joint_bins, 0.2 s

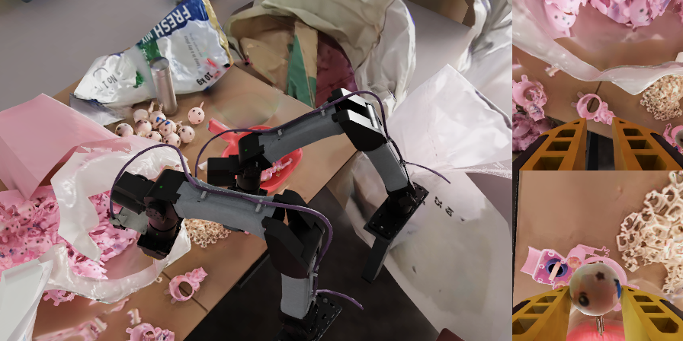R joints 45 120 89 -55 0 -67, 294 71 50, 5 6 -100, 93 37 7, 43. L joints 17 94 83 -65 -1 -6, 331 318 176, 23 9 -97, 38 -92 0, 19. Camera -165 580 1137, 39 -46 -80, -77 -64 0

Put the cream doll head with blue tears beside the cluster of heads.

128 124 144 107 128 128 0 128 128 128 128 128 128 54
